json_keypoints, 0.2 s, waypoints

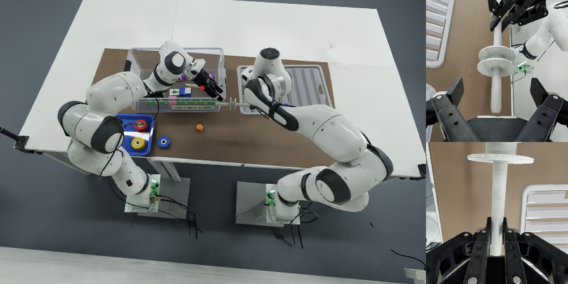R 367 -167 251, -1 0 -100, 100 7 -1, 17. L 383 -13 288, -30 -77 -57, -86 -4 50, 87. Camera -240 -4 1171, 39 2 -92, 7 -100 1
{"right": {"points": [367.6, -167.2, 370.9, 348.3, -167.9, 251.0, 384.8, -165.4, 250.7]}, "left": {"points": [419.0, 79.2, 355.4, 337.0, -15.1, 314.5, 429.8, -11.3, 260.6]}}

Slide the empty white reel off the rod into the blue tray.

{"right": {"points": [367.6, -167.2, 370.8, 356.4, -167.4, 250.9, 376.8, -166.0, 250.7]}, "left": {"points": [421.6, 75.2, 356.2, 338.3, -18.3, 315.9, 431.6, -15.9, 261.8]}}
